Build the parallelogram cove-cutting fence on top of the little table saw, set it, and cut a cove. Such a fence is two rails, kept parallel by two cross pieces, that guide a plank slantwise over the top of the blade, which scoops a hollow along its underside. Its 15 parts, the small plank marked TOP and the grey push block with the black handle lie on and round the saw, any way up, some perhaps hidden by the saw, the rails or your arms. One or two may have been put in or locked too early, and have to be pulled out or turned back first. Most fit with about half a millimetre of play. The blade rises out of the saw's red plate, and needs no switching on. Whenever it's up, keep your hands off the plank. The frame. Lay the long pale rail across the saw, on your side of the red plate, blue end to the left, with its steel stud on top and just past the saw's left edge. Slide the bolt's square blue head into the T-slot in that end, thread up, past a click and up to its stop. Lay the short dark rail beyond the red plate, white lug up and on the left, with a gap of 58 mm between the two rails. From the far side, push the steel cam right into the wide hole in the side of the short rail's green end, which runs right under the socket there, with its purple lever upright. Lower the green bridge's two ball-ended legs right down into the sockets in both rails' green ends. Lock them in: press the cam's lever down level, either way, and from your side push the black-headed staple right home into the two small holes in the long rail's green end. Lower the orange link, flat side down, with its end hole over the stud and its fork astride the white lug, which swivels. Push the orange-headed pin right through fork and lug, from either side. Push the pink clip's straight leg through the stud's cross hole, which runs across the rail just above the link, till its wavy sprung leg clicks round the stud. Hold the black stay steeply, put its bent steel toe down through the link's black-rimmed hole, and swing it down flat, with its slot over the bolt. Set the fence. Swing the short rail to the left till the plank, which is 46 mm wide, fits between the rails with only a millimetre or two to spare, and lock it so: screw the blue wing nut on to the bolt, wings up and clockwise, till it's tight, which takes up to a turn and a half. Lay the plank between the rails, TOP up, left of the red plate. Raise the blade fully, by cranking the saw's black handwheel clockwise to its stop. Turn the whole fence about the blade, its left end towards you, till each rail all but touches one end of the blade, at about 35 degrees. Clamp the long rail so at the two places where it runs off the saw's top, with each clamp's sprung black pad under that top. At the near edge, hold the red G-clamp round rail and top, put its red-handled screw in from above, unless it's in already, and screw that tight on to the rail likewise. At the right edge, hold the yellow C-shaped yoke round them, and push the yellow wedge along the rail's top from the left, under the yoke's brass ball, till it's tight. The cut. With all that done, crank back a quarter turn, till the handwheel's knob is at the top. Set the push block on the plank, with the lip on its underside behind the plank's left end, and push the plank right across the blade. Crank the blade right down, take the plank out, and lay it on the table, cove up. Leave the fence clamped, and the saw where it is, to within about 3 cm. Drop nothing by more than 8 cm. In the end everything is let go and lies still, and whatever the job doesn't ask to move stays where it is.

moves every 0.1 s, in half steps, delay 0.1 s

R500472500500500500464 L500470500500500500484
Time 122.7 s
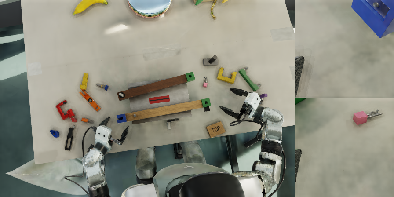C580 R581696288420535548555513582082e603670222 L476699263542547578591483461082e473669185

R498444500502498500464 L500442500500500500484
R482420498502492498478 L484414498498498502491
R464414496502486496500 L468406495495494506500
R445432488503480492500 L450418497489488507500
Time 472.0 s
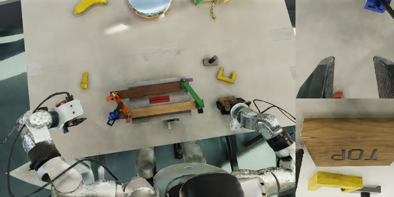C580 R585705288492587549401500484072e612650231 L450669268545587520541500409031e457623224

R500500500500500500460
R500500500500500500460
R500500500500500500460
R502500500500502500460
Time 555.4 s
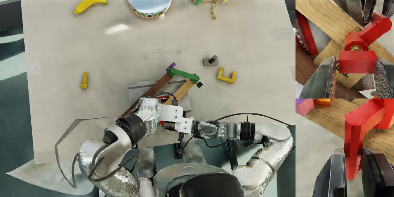C580 R516687262407535512513500599013e600652252 L511675268512599500491501400028e480602241

L500500500500536500490
L500500502500536500490
L500500500500538500490
L500498500500538500490
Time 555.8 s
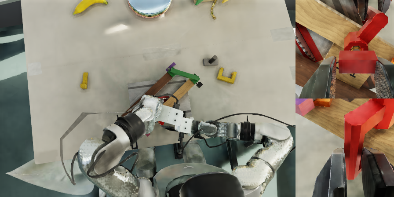C580 R516687262407535512513500599013e600652252 L511675268511599498472501404028e480603242

L500498500500538500490
L502498500500538500490
L502498500500538500490
L500498500500538500490
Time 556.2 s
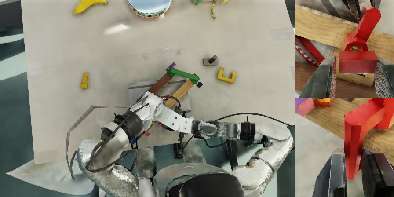C580 R516687262407535512513500599013e600652252 L511675268511599495451501413028e479604243

L500498500500538500490
L502498500500538500490
L502498500500538500490
L502498500500538502490
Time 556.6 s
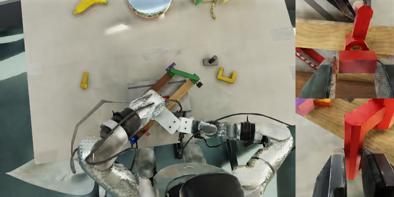C580 R516687262407535512513500599013e600652252 L511675268510599493433501426028e479606244

L502498500500538502490
L502498500500538500490
L502498500500538500490
L502498500500538500490
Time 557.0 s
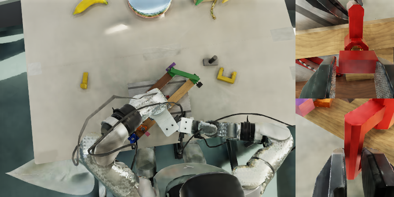C580 R516687262407535512513500599013e600652252 L511675269507599491418501443028e479608245

L502498500500538500490
L502498500500538500490
L502498500500538500490
L502498500500538500490
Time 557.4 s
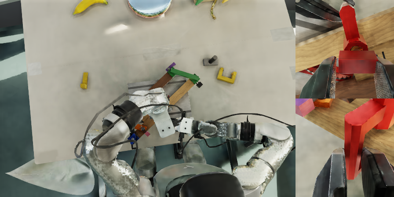C580 R516687262407534512513500599013e600652252 L511675269505599489407501463028e480609247

L500498500500538500490
L502498500500538500490
L502498498502538502490
L500498498502538502490
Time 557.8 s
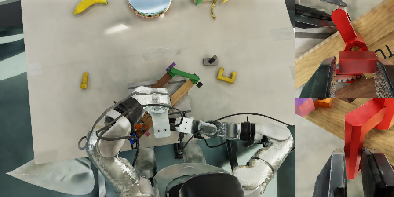C580 R516687262407534512513500599013e600652252 L511675269503599488401501484028e481611249

L500498498500540500490
L500498500500540500490
L500498500500540500490
L502498498500538502490
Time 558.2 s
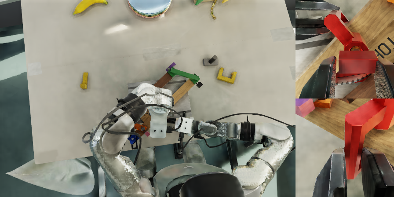C580 R516687262407534512513500599013e600652252 L511675269500599488400501507028e483612251

L502498498500538502490
L500498500500538500490
L500498500500538500490
L500498500500538500490
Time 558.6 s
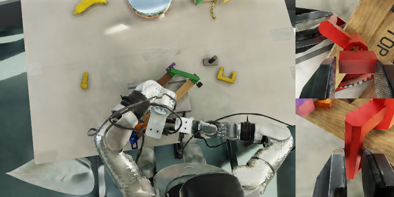C580 R516687262407534512513500599013e600652252 L512675269497599488404500529028e484614252

L500498500502526500490
L500498500502512500490
hold
hold
